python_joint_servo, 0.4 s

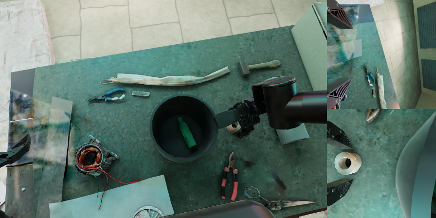R joints 82 -130 -40 -108 -26 32 32, 363 -288 16, 0 -1 -100, 98 21 0, 68. L joints 4 6 48 -130 -32 47 -91, 367 444 231, 75 -30 -59, -36 -93 1, 103. Camera 166 20 870, 33 -3 -94, -10 -100 0
right.servo_j([1.425, -2.268, -0.699, -1.882, -0.454, 0.566, 0.552])
right.gripper.move(0.068)
left.servo_j([0.069, 0.112, 0.836, -2.267, -0.554, 0.819, -1.596])
left.gripper.move(0.103)

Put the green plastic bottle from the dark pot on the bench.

right.servo_j([1.214, -2.181, -0.635, -2.035, -0.372, 0.552, 0.698])
right.gripper.move(0.069)
